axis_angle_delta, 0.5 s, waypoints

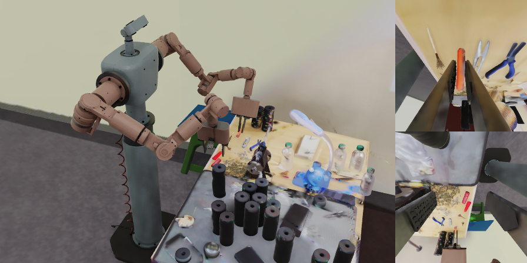R 442 -66 173, 0 20 -98, -100 -1 -1, 82. L 479 321 57, -1 -41 -91, 100 -3 0, 13. Camera 869 -1475 1293, -28 78 -56, 94 34 0

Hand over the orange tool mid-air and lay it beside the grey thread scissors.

right position: 0.4 0.1 0.1; rotation: 0.06 -0.97 -0.22 0.4; gripper: 8.2
left position: 0.1 0.2 -3.7; gripper: 0.0
